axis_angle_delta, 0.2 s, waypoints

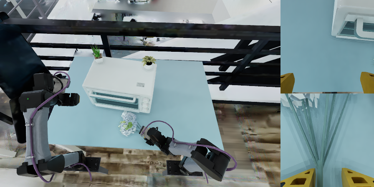R 200 -84 18, 52 42 -74, 82 -48 31, 27. L 276 348 325, 51 0 -86, -1 -100 0, 78. Camera -83 -32 979, 53 1 -85, 4 -100 1

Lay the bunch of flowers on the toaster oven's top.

right position: -0.4 0.4 -0.6; rotation: -0.19 0.78 0.60 2.5; gripper: 2.6
left rotation: 0.65 0.52 0.56 0.1; gripper: 8.0
